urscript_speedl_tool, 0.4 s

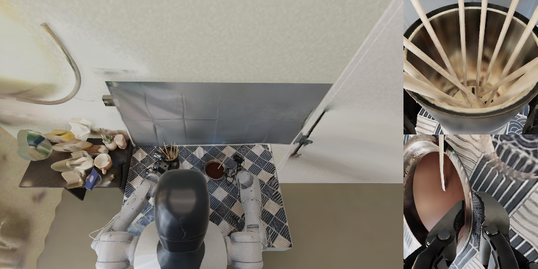R 193 1365 637, -46 69 56, 78 61 -11, 7. L -169 1210 657, 37 21 91, 93 0 -38, 113. Camera 1424, 2 82 57, 100 -3 0

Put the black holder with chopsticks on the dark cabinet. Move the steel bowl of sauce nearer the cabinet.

speedl(in_tool([-0.038, -0.097, 0.069, -0.02, 0.04, 0.03]), a=5) # right
rq_move(255) # right
speedl(in_tool([0.005, -0.141, -0.031, 0.20, 0.00, -0.03]), a=5) # left
rq_move(104) # left
